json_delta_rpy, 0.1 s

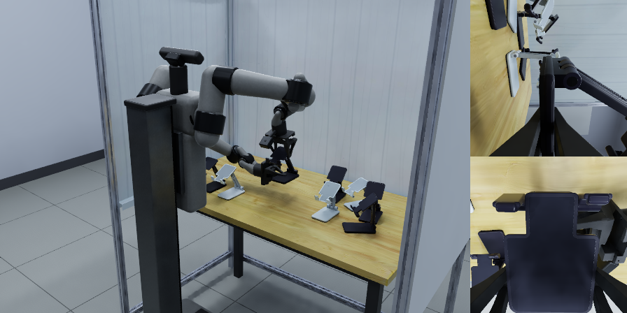R 384 -151 204, 20 -3 -98, 0 100 -3, 67. L 420 -138 91, 8 -100 2, 0 2 100, 9. Camera -1053 -1133 821, 71 61 -34, 65 -76 0

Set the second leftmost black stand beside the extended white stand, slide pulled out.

{"right": {"grip": 0.58}, "left": {"grip": 0.00}}
